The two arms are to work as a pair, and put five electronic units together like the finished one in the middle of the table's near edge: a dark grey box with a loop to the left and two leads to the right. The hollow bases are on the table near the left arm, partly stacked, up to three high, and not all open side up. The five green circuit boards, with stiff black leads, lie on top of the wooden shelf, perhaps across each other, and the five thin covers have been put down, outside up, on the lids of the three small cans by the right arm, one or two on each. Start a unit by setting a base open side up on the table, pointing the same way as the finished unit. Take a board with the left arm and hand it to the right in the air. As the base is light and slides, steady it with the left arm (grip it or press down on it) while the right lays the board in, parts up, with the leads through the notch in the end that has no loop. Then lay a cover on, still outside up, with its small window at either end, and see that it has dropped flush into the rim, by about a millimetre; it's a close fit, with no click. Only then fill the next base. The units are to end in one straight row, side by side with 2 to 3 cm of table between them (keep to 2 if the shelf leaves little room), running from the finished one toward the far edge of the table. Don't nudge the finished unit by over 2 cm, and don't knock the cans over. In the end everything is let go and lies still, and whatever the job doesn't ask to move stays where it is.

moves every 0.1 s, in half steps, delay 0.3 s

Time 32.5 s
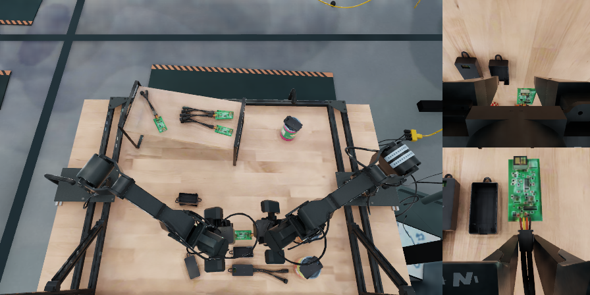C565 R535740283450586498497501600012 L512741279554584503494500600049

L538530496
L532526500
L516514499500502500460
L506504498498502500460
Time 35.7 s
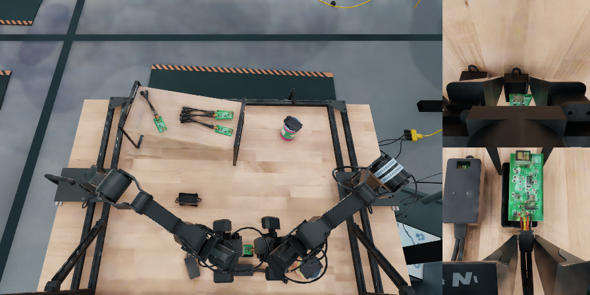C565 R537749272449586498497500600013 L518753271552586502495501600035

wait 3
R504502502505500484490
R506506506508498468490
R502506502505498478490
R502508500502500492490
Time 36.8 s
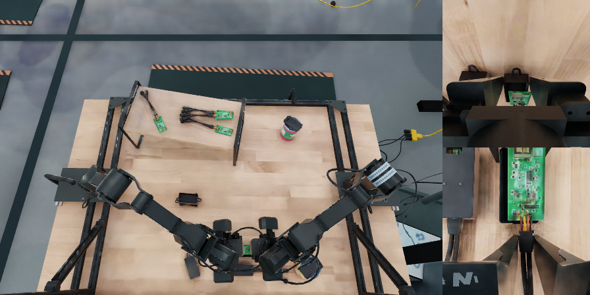C565 R537751273460592501496497600012 L518753271552586502495501600035

R502498502
hold
R504498502
R504498502
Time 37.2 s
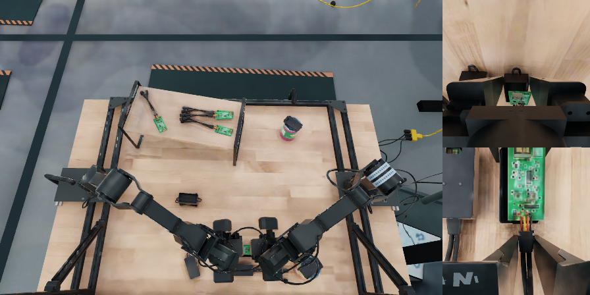C565 R537751273461592501496497600012 L518753271552586502495501600035

hold
L496500496
hold
hold
hold
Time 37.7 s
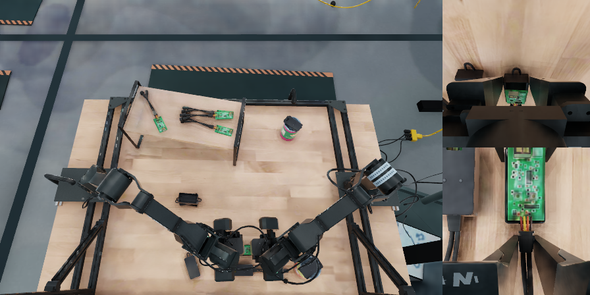C565 R538751273461592501496498600012 L519752272552585503495500600035

hold
R500496500
R498492500
R498494500
R496494500
hold
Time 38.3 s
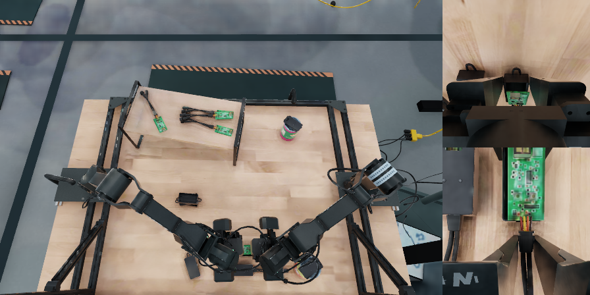C565 R538750273461592501496497600012 L518752272552585502495500600035

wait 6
R500504498501500488490
R502508496503500474490
R500506496503500478490
R502508498501500490490
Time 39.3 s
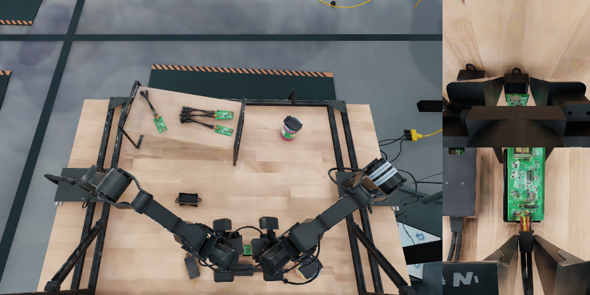C565 R538750273461592501496498600012 L518752272552585502495500600035

R498510500
R500512500
R502512500
R502512500
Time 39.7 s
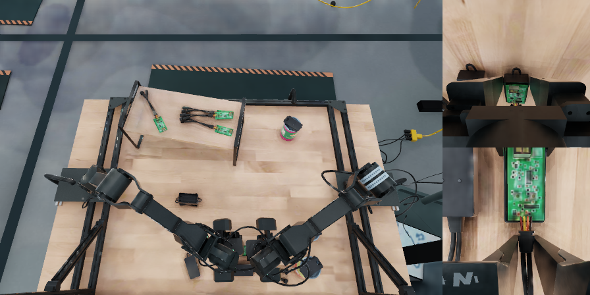C565 R538751272472596502496497600012 L518752272552585502495500600035

R502512500
R502512500
R502512500
R502508500
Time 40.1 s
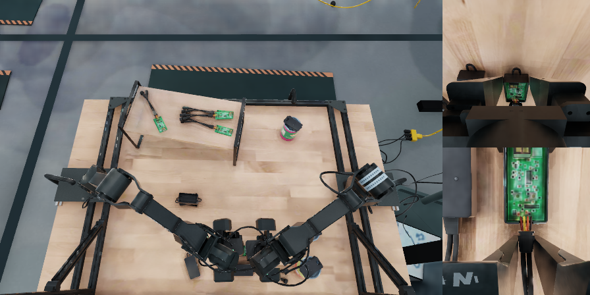C565 R538753272472596502496497600012 L518752272552585502495500600035

R502506502
R500500500
R500500500
hold
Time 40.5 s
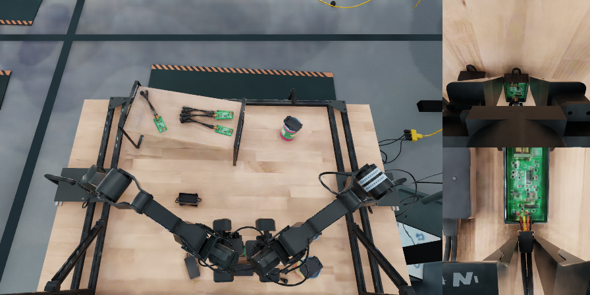C565 R537753272472596502496497600012 L518753272552586502495500600035

hold
hold
R500502500500500500517
R502502500500500500517
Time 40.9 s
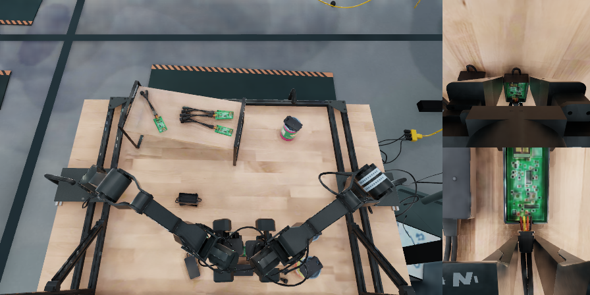C565 R537753272472596502496497600012 L518753272552586502495500600035

R502502502500500500514
hold
hold
hold
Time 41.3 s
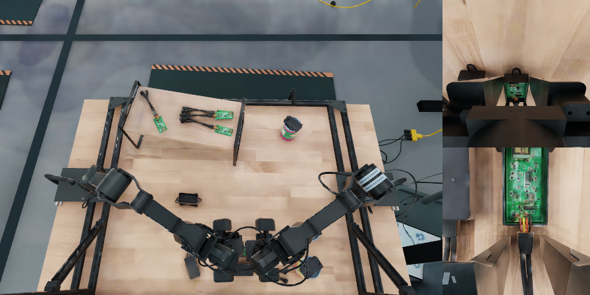C565 R537753272472596502497497600026 L518752272552585502495500600035

hold
R506474500 L500502498500502500515
R510448499 L500502500500502500515
R531416488500488500518 L492476502500500500514
R557402483500478496518 L480452501
R579400476500470494512 L458444536499502522508
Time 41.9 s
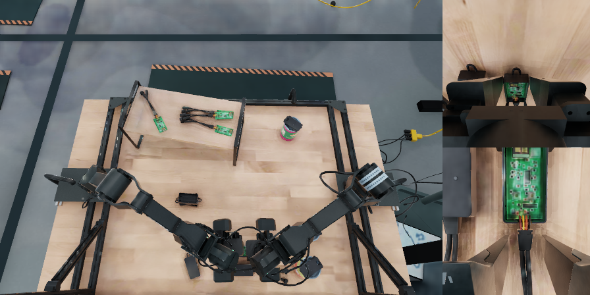C565 R538751272473596502496497600027 L518752272552585502495500600041

R588404471500466492500 L440450569500506542507
R598418467500462492500 L433460597501506556500
R604428468500460492500 L428472604503508562500
R596450469500462494500 L428474606501508562500
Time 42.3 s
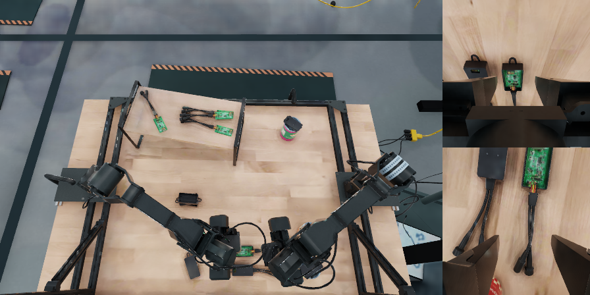C565 R550732269476597498481497598045 L513744276545590501496500600054

R586466473500466494500 L430474604501508562500
R561480481500474496500 L439478591501506554500
R545484486498482496500 L446480577499506548500
R520492493498492498500 L459486558500504536500
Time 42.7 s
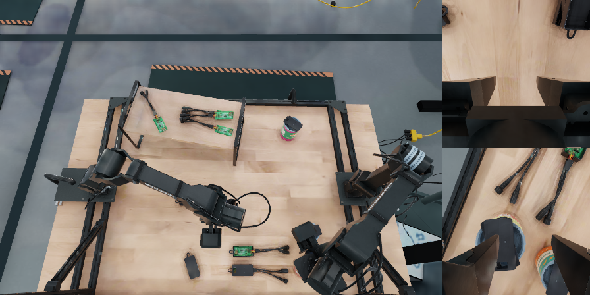C565 R570720262483598493455498589045 L499737297504600501501499600055

R506496496 L467488546500502528500
L485494521499502514500
L496498506
hold
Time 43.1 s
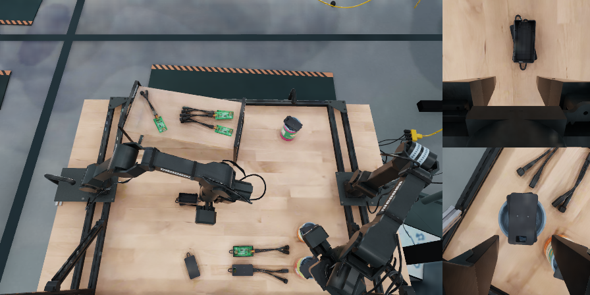C565 R577718260486599491446500584045 L489734311474596501505500600055

hold
hold
hold
R500528500500506500500 L482512501
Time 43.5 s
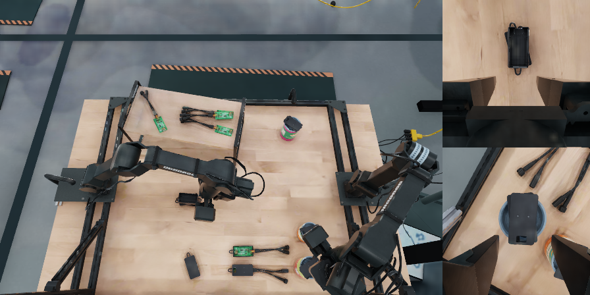C565 R577717260486599491446500584045 L488733313471596501506500600055

R496554498500512500500 L464526504502502500500
R496558500502512500500 L462542504
R498550500502508500500 L470546502500504500500
R500540500 L486542501
R500534500 L496534500
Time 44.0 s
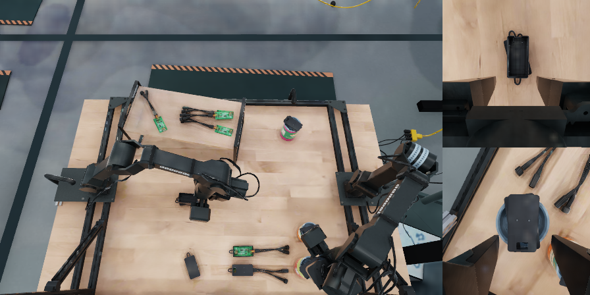C565 R577722260485599492449500586045 L484735313470595501506500600055

R500520500 L502518500500500498460
R500508500 L500506500500500500460
L500500500500500500460
L500500500500500500466
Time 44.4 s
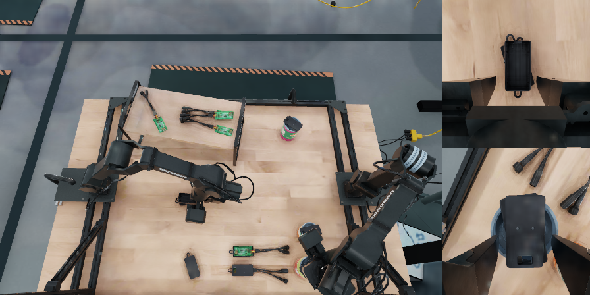C565 R576731260485599492452499588045 L481744314470595502507500600050

L500500500500500500466
L500500500500500500466
hold
hold
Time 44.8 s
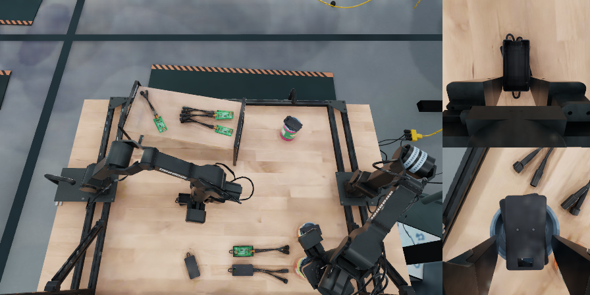C565 R577731260485599492452499588045 L481744314470595502507500600035

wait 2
R502500500500500500460 L504474496498506498490
R502500500500500500460 L506450494496512498490
R498500500500500500467 L523454485490544491490
R500500500500500500467 L535476478485574487490
R500500500500500500467 L544494472483590485490
L544500472485592487490
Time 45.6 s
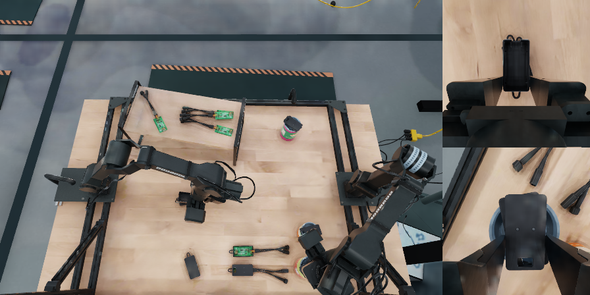C565 R577731260485599493452499588034 L482739313472596503515502599035

L544504472489594487490
L544506472493594488490
L544508472495594488490
L546508472495594486490
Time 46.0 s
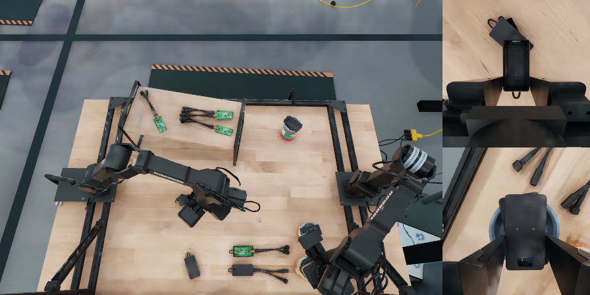C565 R577731260485599493452499588034 L490737308483598505569508572035

L546510470497594486490
L546510470497594488490
L546510470499594488490
L546512470503594486490
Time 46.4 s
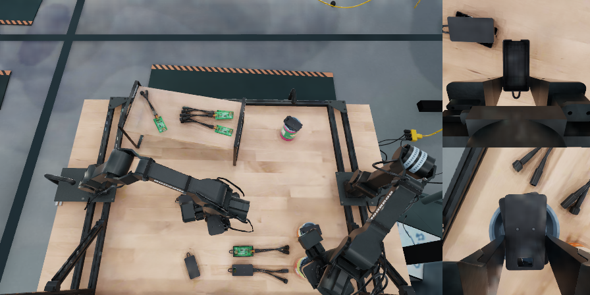C565 R577731260485599493452499588034 L498739302497600507599502514035

L546514470507594486490
L544514470511592487490
L544510470513592485490
L546510470515592483490
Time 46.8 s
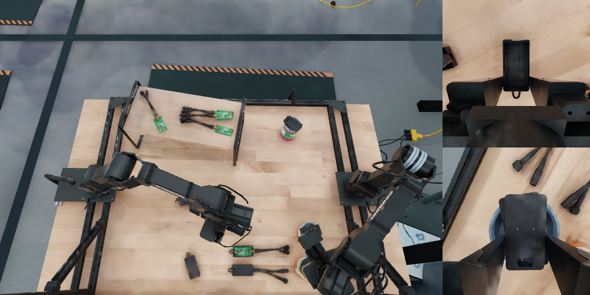C565 R577731260485599493452499588034 L507741296510599504587494451035

L537512476515576487490
L529510480513562489490
L523508485508542492490
L517506489506530494490
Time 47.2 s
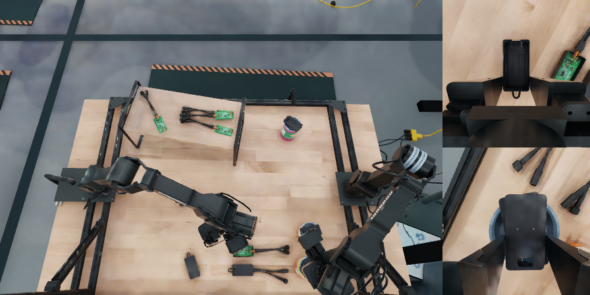C565 R577731260485599493452499588034 L516744290522597502540493409035

L515514491506524494490
L514520493506522494490
L506530496504514496490
L502532498
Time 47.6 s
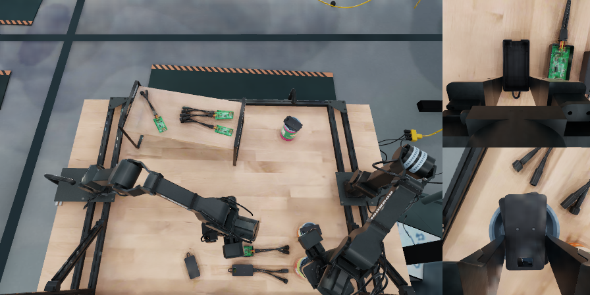C565 R577731260485599493452499588034 L520746288527596501512497401035

L500520500
L500506500
L500498500500498500520
L502500500500500500520
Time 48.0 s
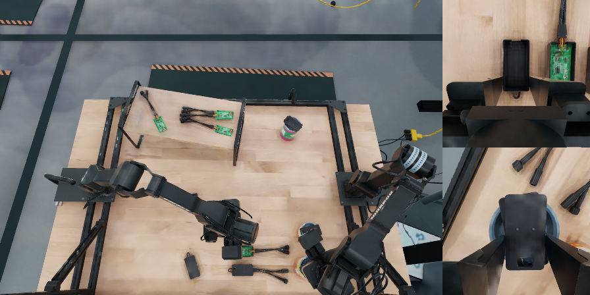C565 R577731260485599493452499588034 L521751287530596500504499400035

L502500500500500500518
hold
hold
hold
